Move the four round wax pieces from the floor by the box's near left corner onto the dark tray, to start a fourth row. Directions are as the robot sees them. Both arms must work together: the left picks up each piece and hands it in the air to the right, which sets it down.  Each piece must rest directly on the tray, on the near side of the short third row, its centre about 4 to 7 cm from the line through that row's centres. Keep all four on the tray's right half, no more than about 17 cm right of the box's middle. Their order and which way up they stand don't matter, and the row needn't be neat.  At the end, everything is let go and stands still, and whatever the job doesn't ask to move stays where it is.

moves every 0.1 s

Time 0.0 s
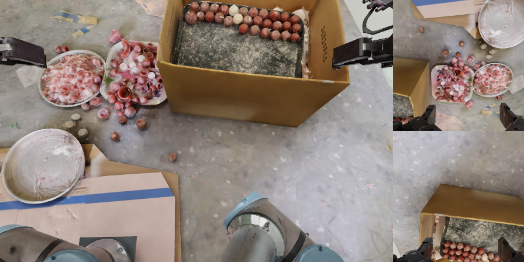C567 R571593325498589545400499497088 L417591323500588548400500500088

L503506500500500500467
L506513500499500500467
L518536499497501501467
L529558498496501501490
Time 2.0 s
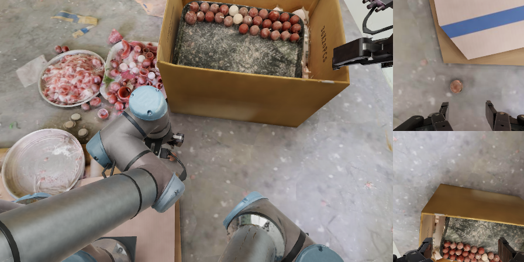C567 R571593325498589545400499497088 L471695319499600505401499514054

L517582496493502499500
L509561497495501499500
L505538498497501500500
L502522498
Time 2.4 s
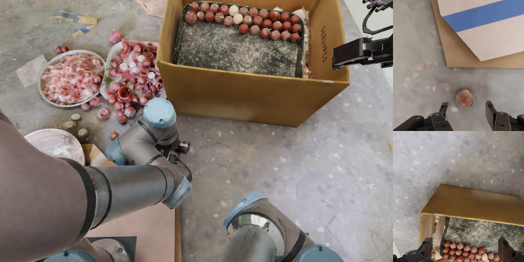C567 R571593325498589545400499497088 L474711318500600500401500516054

L500511499
L500505500
L501502500
hold
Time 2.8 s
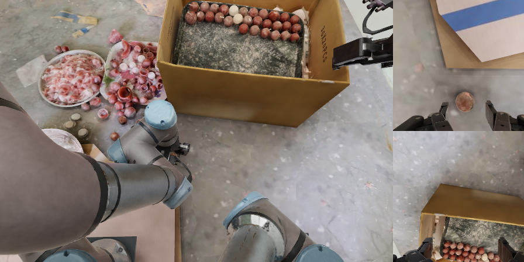C567 R571593325498589545400499497088 L474713318500600500401500516054

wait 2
L501510501
L501519500
L501528500
L501533499
L500529498
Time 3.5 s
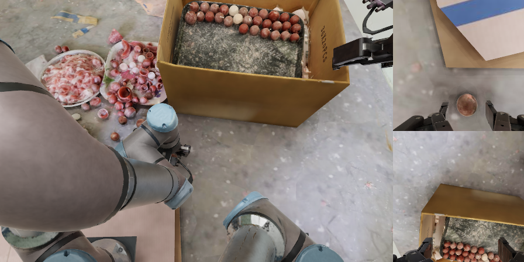C567 R571593325498589545400499497088 L475719318500600500401500516054

L499523498
L499515499
L499509499
L499505499500500500460
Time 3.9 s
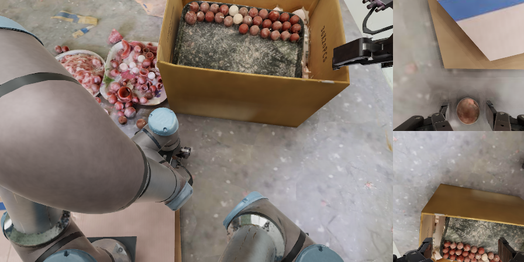C567 R571593325498589545400499497088 L475723318500600500401500516054

L499502499500500500460
L499500499500500500460
hold
L499500500500500500460
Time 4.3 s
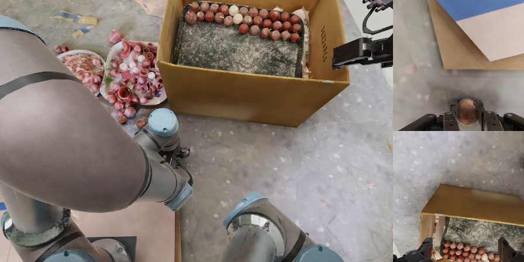C567 R571593325498589545400499497088 L475723318500600500401500516030

L500500500500500500470
L500500500500500500471
R497501501499500501467 L500495500500500500471
R493502502498500502467 L500490500
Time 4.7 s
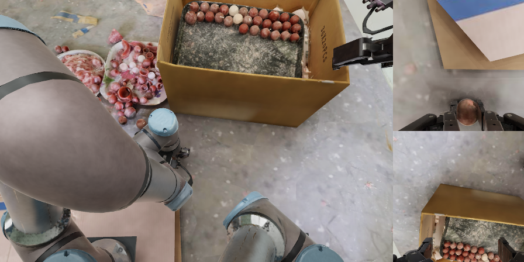C567 R571593325497590544400499497088 L475723318500600500401500516030

R478505507493499507467 L500467500501500499490
R465508512488499511490 L500447501503500497490
R450512519480498518481 L499424502508500494490
R440515524474497524500 L498408503512500490490
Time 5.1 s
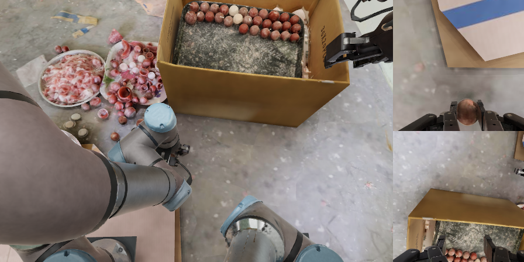C567 R564595328489593536401490496055 L475712318502600503401502516030

R433517527468497529500 L497398506517500486490
R429518529463496534500 L497392507520499483490
R427518530459496537500 L496390510523499479490
R426518531456496540500 L495389512526498475490
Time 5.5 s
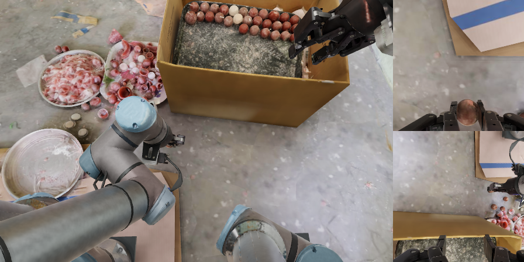C567 R547600335463592508407463500054 L475687320515597518402512517030

R426517531454495542500 L495388514528498470490
R425516532452495543500 L495387516529498466490
R425515531452495544500 L496386518530500462490
R425514531452495544500 L497386520530501458490
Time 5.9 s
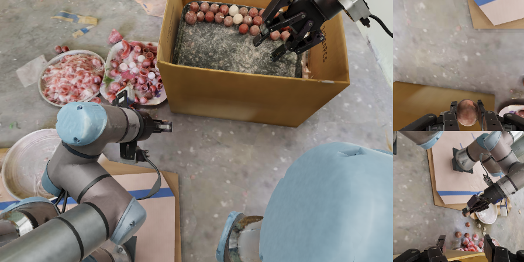C567 R529604342433570473426435517054 L475660325540582540408534521030

R425513529453496543500 L498386523530503456490
R425512528454496541500 L499385524530505455490
R424511523457497539500 L501386527528507456490
R423510519459497536500 L504387530526509458490
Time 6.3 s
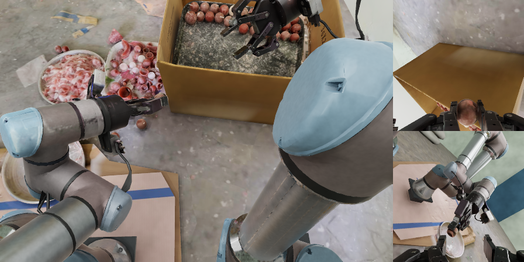C567 R511607348418528451450424542054 L475633331567550554427559535030

R425506510465497532500 L512398535523509464490
R429504502470498527500 L519410538519509469490
R444501497478498520500 L521437533514507478490
R458500495484499514500 L521459526510506485490
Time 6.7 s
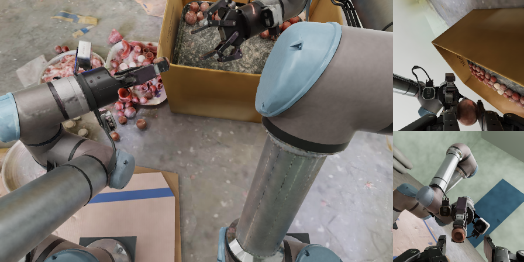C567 R495608349416494446466428560054 L479610339581521555448569550030

R474499496490499508500 L515478517506504491490
R485500497495500504500 L510489510503502495490
R492500499497500502500 L505495505
R496500499 L502498503
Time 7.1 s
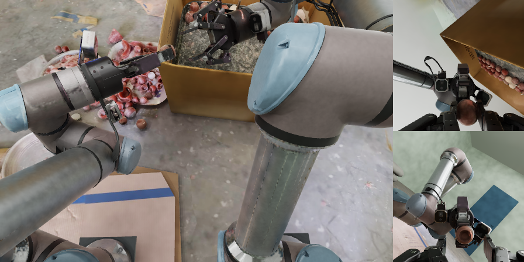C567 R490607348417487446470430564054 L482607343583514554453570554030

R498501500 L501499501
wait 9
L510501506
L519503511
L529505516
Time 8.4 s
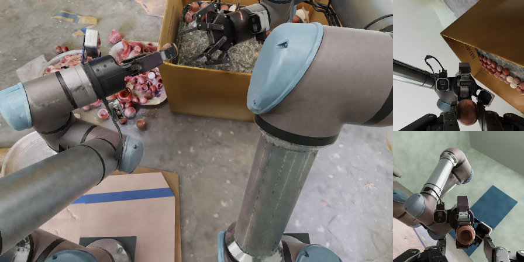C567 R489608348417486446470430565054 L484607344583514554454570554030

L536506519
L531505516
L525504513
L516503508
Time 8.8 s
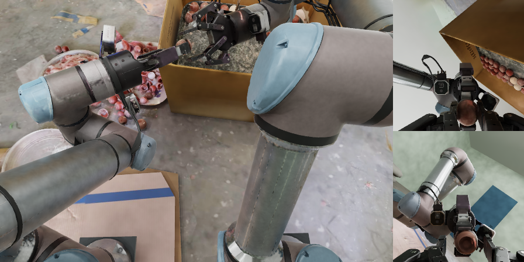C567 R489608348417486446470430565054 L492608348583514554454570554030

L510502505
R500500500500500500460 L505501502
R500500500500500500460 L502501501
R500500500500500500460
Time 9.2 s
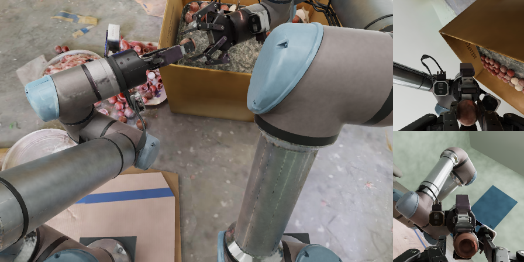C567 R489608348417486446470430565047 L493608349583514554454570554030

hold
R500500500500500500460
R500500500500500500470
R500500500500500500470 L499500500500500501527
